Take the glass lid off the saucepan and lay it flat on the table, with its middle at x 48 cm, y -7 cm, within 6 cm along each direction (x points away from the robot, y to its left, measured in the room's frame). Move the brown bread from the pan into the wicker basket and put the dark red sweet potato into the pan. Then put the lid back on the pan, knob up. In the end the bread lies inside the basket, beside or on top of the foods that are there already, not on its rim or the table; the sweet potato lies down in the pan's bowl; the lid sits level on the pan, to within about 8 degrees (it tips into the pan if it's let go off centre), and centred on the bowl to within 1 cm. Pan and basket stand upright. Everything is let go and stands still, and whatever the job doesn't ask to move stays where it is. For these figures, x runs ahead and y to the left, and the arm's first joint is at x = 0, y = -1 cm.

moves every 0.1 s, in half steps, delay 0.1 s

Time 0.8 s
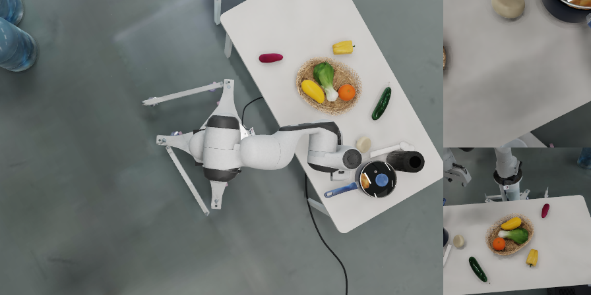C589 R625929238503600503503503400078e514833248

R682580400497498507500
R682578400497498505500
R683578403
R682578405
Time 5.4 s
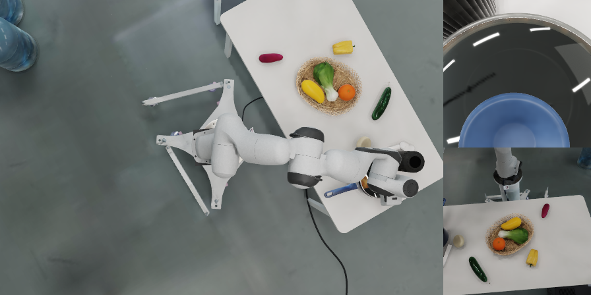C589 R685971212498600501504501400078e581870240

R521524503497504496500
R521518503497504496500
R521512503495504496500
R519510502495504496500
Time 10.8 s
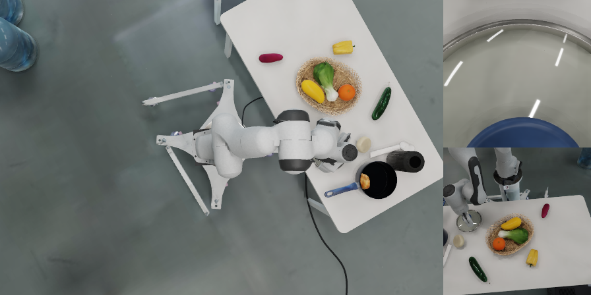C589 R637994244501600500444500417058e568853254

R491502500
R491500500501498503520
R491498500501498503520
R496480498500500500516
R506456496
R518420491500510496500
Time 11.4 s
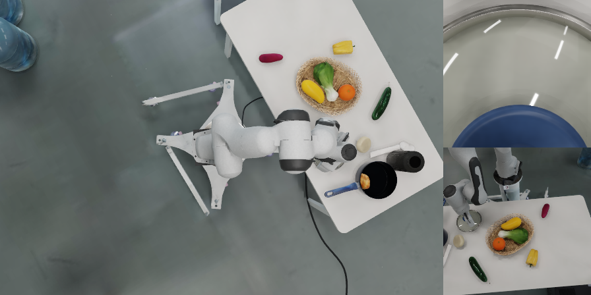C589 R636995244499600500445499417078e568853254

R527388486500520496500
R538350476499538497500
R547326471499550497500
R572332456497562496494
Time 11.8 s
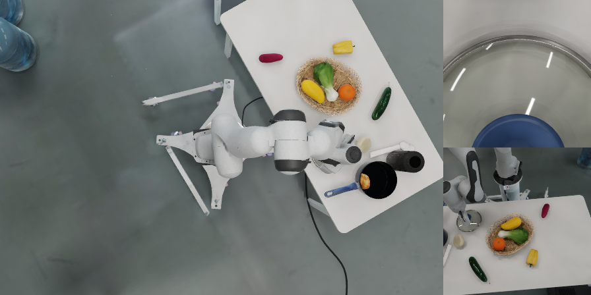C589 R640982242499600501435500424077e562848254

R592348442496568498494
R616396422496570500489
R635440407496568500489
R645474403495566502489
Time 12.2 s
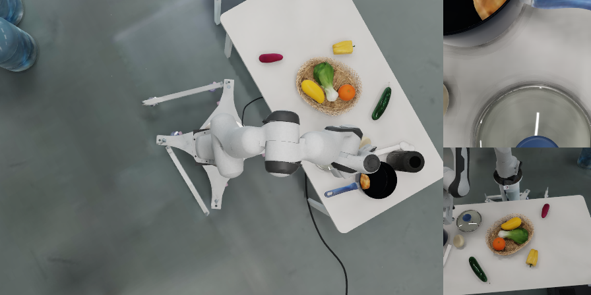C589 R653963233501600502414502449052e559847252

R653498402495564502489
R642508410496556503489
R632506421496550503494
R607500438496538500489
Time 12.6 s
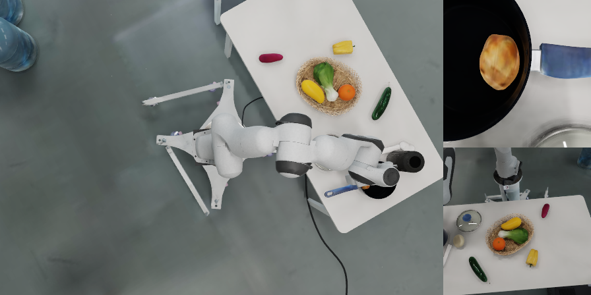C589 R670965220500600502403500474041e570855251

R587492451496530500489
R561486469496520500489
R543480480496514498493
R528476487496510498489
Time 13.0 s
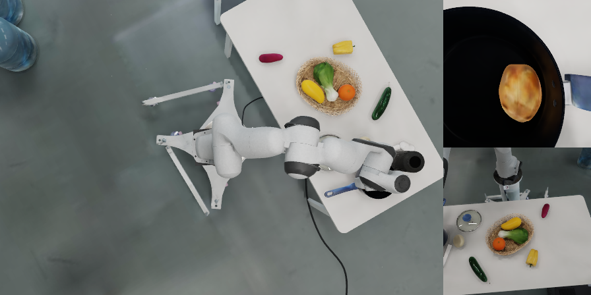C589 R678967216499600501401499484013e577862249

R521474488496508498494
R517474488496508498500
R517474488496508498494
R513478491498506499507
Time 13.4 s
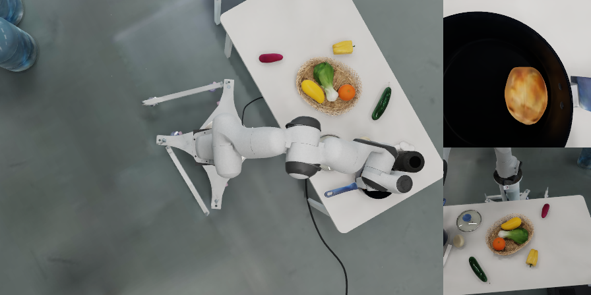C589 R680966215500600501401500486002e578863249

R509486495498504499505
R504494500498502499505
R501500503497500501505
R499504502499500502505
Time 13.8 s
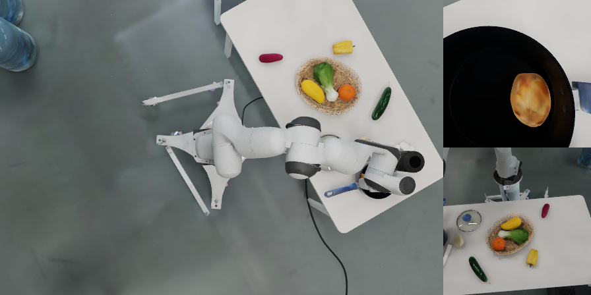C589 R681963214500600500401500488002e578863249

R497504501499498502505
R498502499500498500505
R498498499500500500505
R498498499500500500505
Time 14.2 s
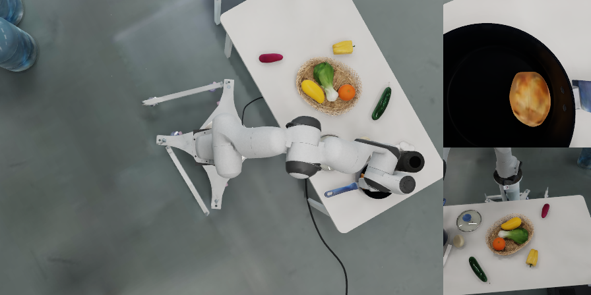C589 R681964214500600500401500488002e579865249

R498496499500500500505
R500498500500498500505
R499498502500498500505
R498522495500504500505
R495548487500510500505
R494576480500516500505
R495594473501520498505
R498596477500516496505
R499588479500514496505
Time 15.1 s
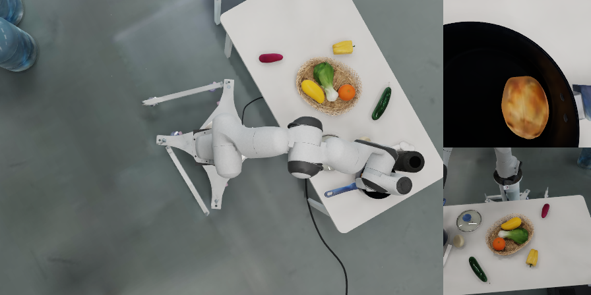C589 R679975212498600500400498494002e581868249

R500576487500508496505
R501568494503506495505
R504556497503504495505
R505550498503504495505
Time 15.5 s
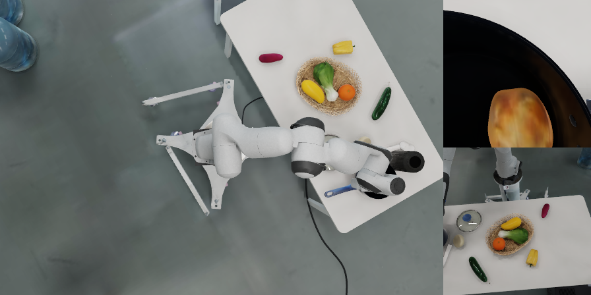C589 R678985210497600499400497497002e584873249

R508544497503504495505
R510540498503502493505
R511540496503502493505
R511540496503502493505
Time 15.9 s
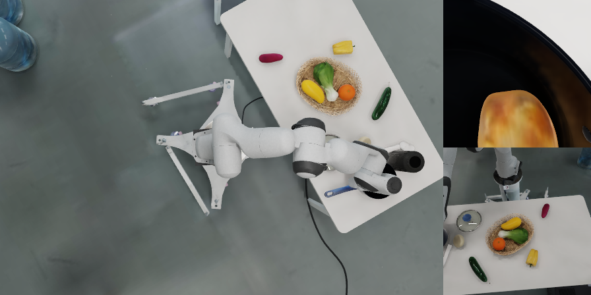C589 R678990211497600498400497497002e586876249

R511532496503502493505
R512530499503502493505
R518530500503502495505
R523530502503502495505
R528530502503502495505
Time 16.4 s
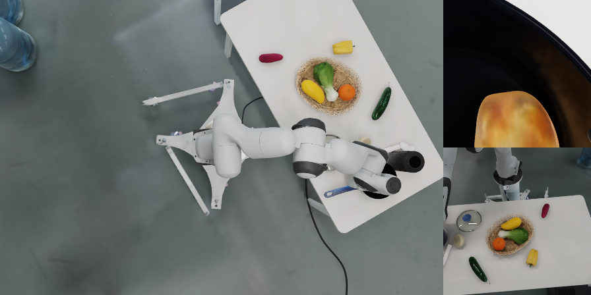C589 R678991210497600498400497498002e586877249

R531530506503502495505
R531530506504502495505
R530528507504502495505
R522510506504502497505
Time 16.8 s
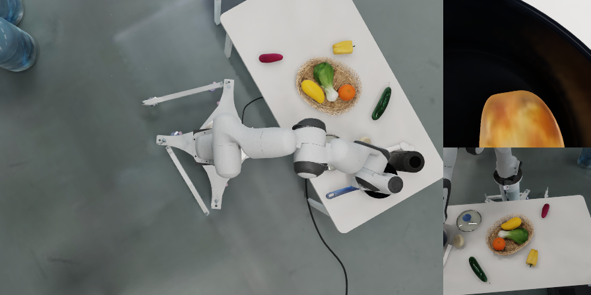C589 R681991211499600498400499497002e587878249

R514492504504504497505
R506484505505504503500
R502476505505504509500
R498472504504502520500
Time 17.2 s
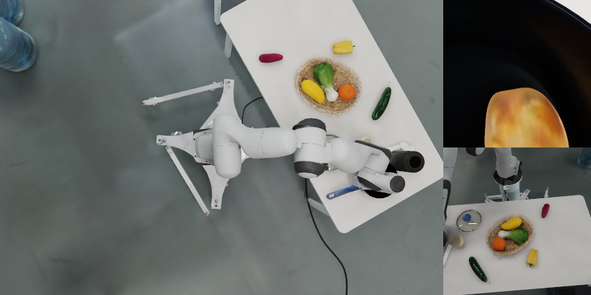C589 R683990212498600499400498497002e587879249

R496470498502502529500
R498478495498502523500
R504492491498502514500
R505506489497502505500
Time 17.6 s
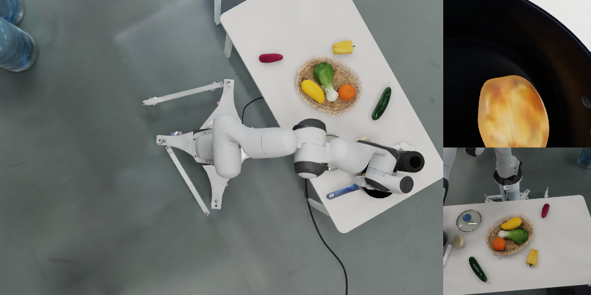C589 R682985213487599501401487498002e588880248

R503512488
R502510487496502503540
R501506489497502501540
R502504492497500501540
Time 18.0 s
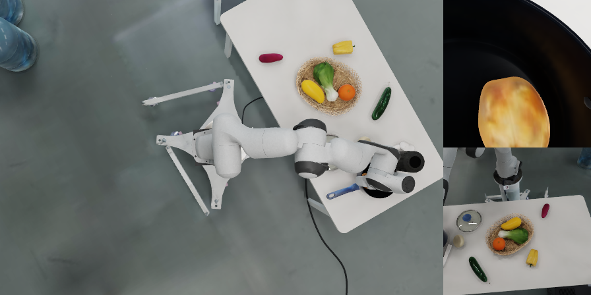C589 R682986213485599500401485498037e588881248

R503502495500500500525
R503500499500500500512
hold
hold
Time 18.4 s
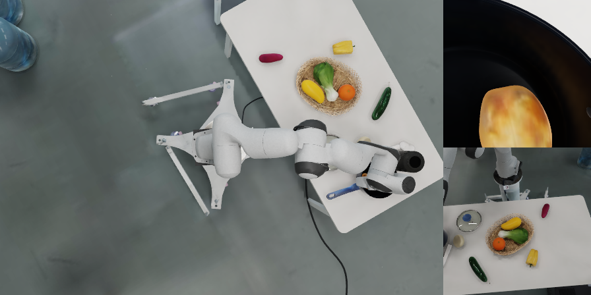C589 R682986212485599499401485498061e589882248

hold
hold
hold
hold
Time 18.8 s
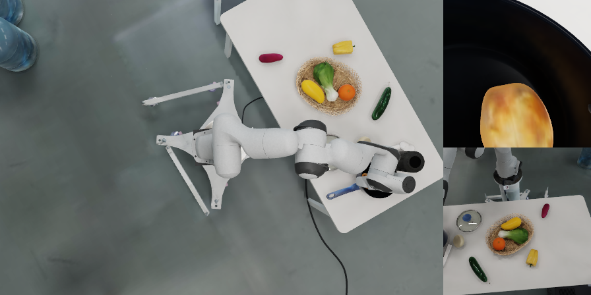C589 R682986212485599499401485498061e589882247

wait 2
R504512497
R508524497
R509534495
R512538494
R511538496
R510534498
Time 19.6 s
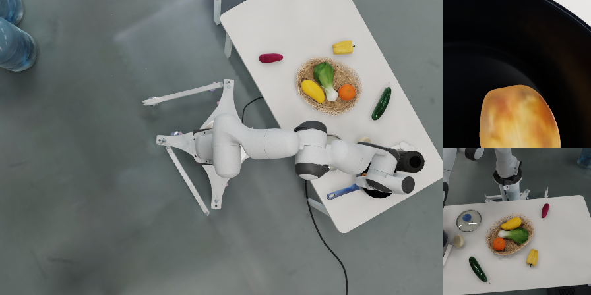C589 R683990212484599500401484498061e590885247

R508532497
R505530498500500500500
R504528497
R502528496499500502500
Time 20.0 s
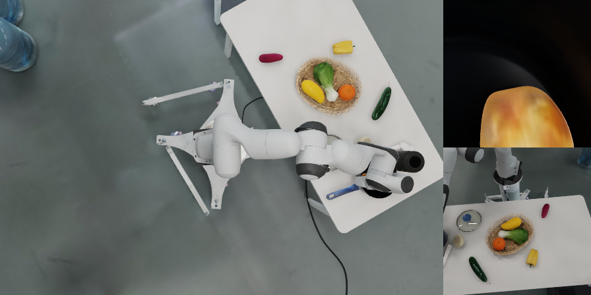C589 R683994212483599500401483498061e591887246

R502522496
R502518496
R501518498499500502495
R501518498499500502495
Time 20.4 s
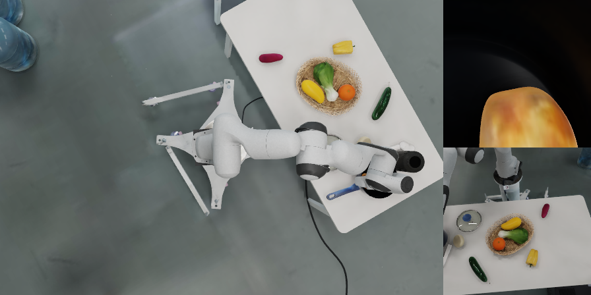C589 R683994212483599500401483498059e591888246

R501518498499500502495
R501512498500500500495
R501510498500500500495
R501510498500500500495
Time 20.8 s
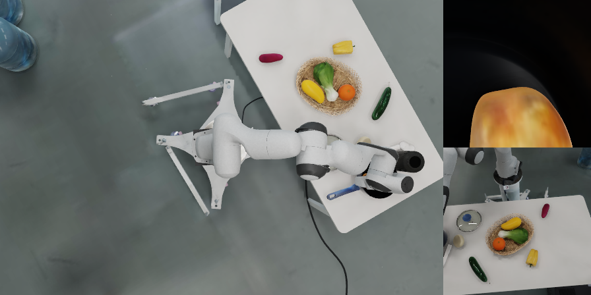C589 R683995212482598500402482498053e591889246

R501510498500500500495
R501510498500500500495
R501510498500500500509
R500510500
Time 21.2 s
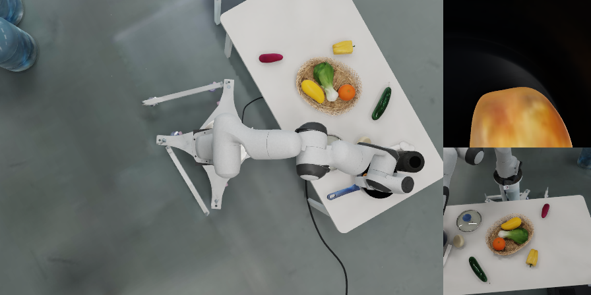C589 R683995212482598500402482498053e591889246

R500510500
R500510500
R500510500
R500510500
R498510499
R498510499
R500492500
R500474500
R500446500501500494500
R500418500501500489500
R502386501500500478500
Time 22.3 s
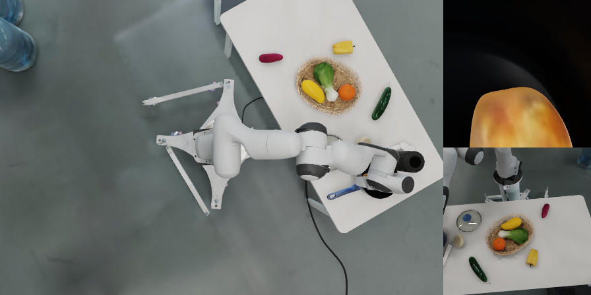C589 R684993211483598500402483498053e591887246

R497360501500500467500
R486344507501500470500
R472340513502498477500
R452368559504486486500
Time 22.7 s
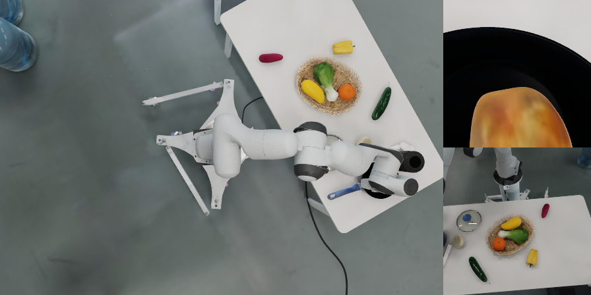C589 R688976210496600499400496500053e586878247

R439398602502476490500
R424438647503464495500
R414464676502458496500
R408478689502454496500
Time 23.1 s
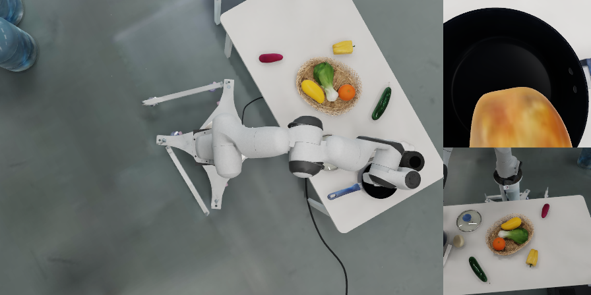C589 R685965226498600500401498488053e579866252

R405482687502454496500
R403480682502454496500
R404476676502454496500
R405476672502452496500
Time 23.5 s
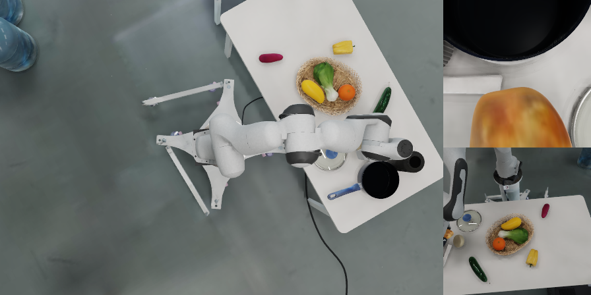C589 R676966255498600499405498468053e573859261

R406476670502452496500
R409476669503452495500
R410478667503452495500
R412478667502452496500
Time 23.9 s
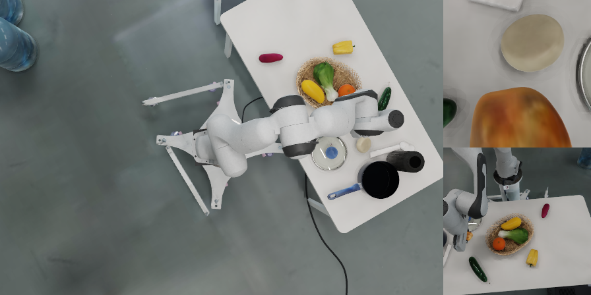C589 R668966282498600499414498448053e567855268

R413480665502452496500
R416480664502452496500
R417482662502452496500
R426502642502458496500
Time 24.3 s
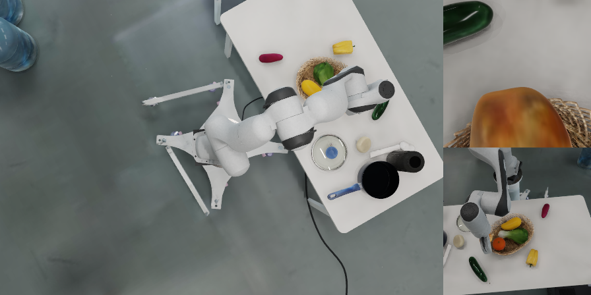C589 R658965309498600499427498431053e563854275

R435520624502462496500
R453554586502474496500
R469586556502484496500
R482594529502490496500
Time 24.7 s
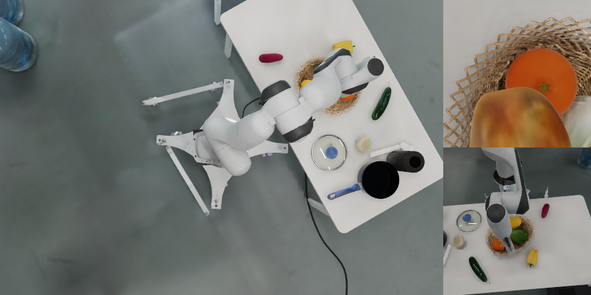C589 R650971327498600499437498422053e563856280

R489590515502494496500
R493570510502494496500
R495552511502496496500
R498536510502496496500
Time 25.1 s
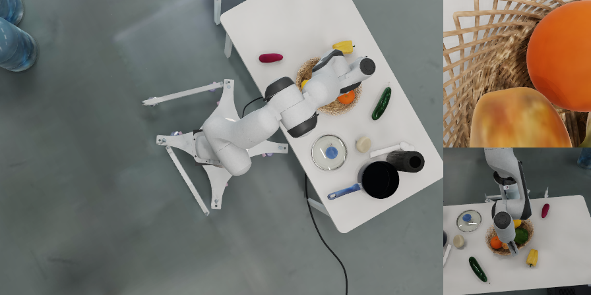C589 R649985328498600499438498421053e567862284

R498528510502496496500
R497514507502496496500
R497504507503496495500
R495494506504496495500
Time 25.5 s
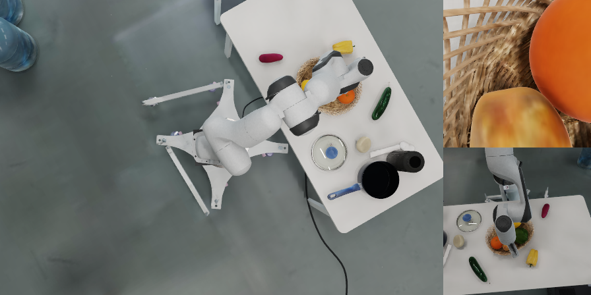C589 R650990328498600498438498421053e569865285

R494490508504496497500
R492488507
R493488506
R491490505
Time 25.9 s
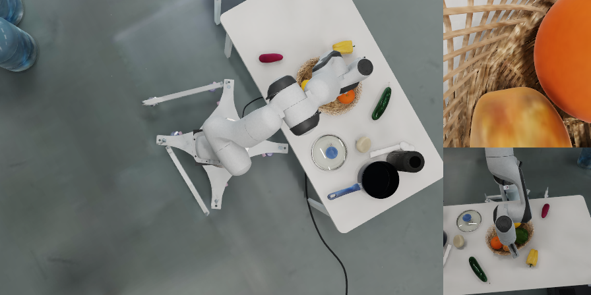C589 R650990329499600499439499421053e569865285

R490490502
R491492500
R491492496
R493492492
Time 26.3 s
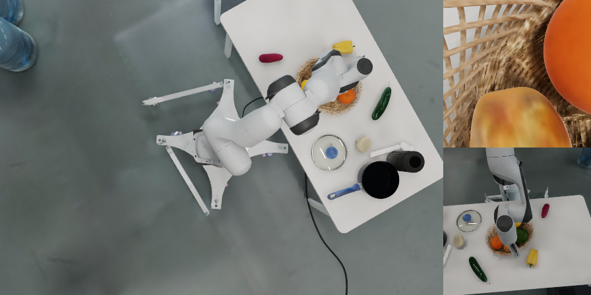C589 R650989330499600500440500420053e569865286

R493494492
R494496493
R495498496
hold
